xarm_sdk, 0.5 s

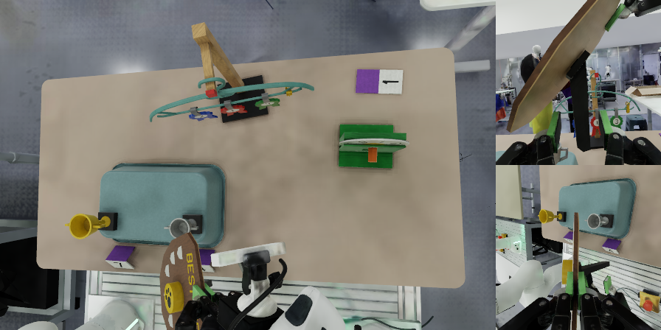R 305 -60 416, 14 67 -73, 3 -74 -67, 7. L 238 -13 280, 94 11 31, 13 -99 -4, 48. Camera 467 -210 860, 5 19 -98, 1 -98 -19
right.set_servo_cartesian([305.3, -60.2, 416.1, -137.4, -7.3, -4.4])
right.set_gripper_position(70)
left.set_servo_cartesian([238.1, -13.0, 279.9, -7.3, -71.6, -165.9])
left.set_gripper_position(469)

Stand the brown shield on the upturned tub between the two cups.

right.set_servo_cartesian([361.6, -12.8, 422.7, -141.1, -14.4, 15.0])
right.set_gripper_position(0)
left.set_servo_cartesian([211.8, 18.1, 280.2, -0.4, -76.8, -169.6])
left.set_gripper_position(473)
